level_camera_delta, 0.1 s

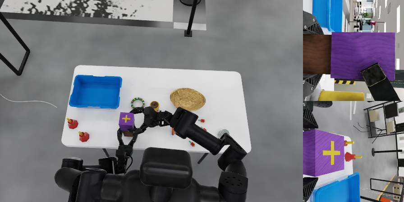R -115 1109 411, -87 50 6, 7 0 100, 95. L -123 1204 417, 7 -2 100, 100 -1 -7, 65. Camera 1298, 1 90 44, 100 -1 0

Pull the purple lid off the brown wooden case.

R494503500500500500501 L500503499499500500486
